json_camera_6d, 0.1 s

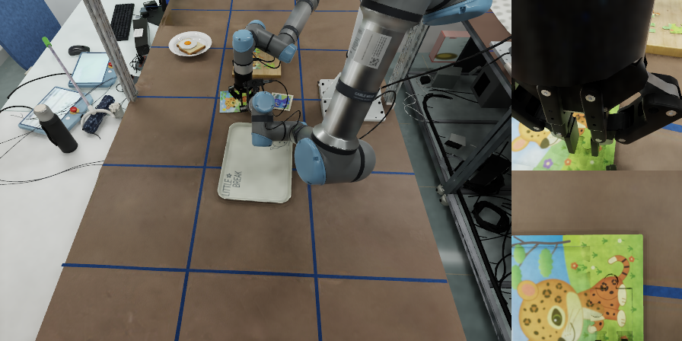R -50 -305 1406, 1 58 81, 100 -5 3, 20. L -17 -277 1392, -15 -13 98, 98 -18 12, 0. Camera 984, -1 -59 -81
{"right": {"position": [-0.050, -0.305, 1.406], "rotation": [-0.056, -0.810, 0.583, 0.998, -0.051, 0.026], "gripper": 0.020}, "left": {"position": [-0.017, -0.277, 1.392], "rotation": [-0.162, -0.975, -0.153, 0.976, -0.182, 0.123], "gripper": 0.000}}

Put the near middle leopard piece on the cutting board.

{"right": {"position": [-0.049, -0.303, 1.414], "rotation": [-0.055, -0.812, 0.580, 0.998, -0.051, 0.023], "gripper": 0.021}, "left": {"position": [-0.017, -0.275, 1.393], "rotation": [-0.165, -0.975, -0.146, 0.975, -0.183, 0.122], "gripper": 0.000}}
